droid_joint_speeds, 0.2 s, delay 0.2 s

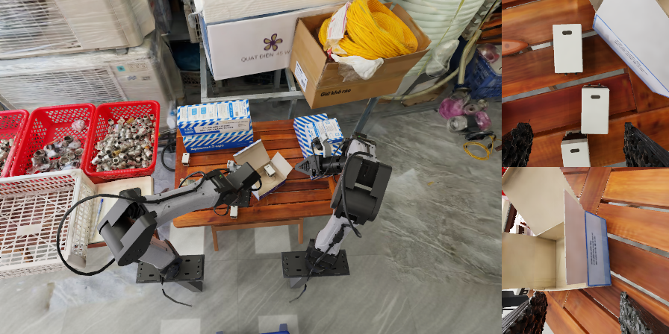R joints -24 101 60 -58 -55 -42, 303 -211 100, 25 78 -57, 34 -63 -70, 50. L joints -52 85 51 -40 -14 -39, 218 17 75, 36 -7 -93, -19 -98 0, 61. Camera -166 -27 983, 48 -1 -88, -3 -100 -1

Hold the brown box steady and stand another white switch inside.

[-0.04, 0.17, -0.02, 0.00, -0.11, -0.11, 0.46, 0.00, 0.00, 0.00, 0.00, 0.00, 0.00, 0.36]
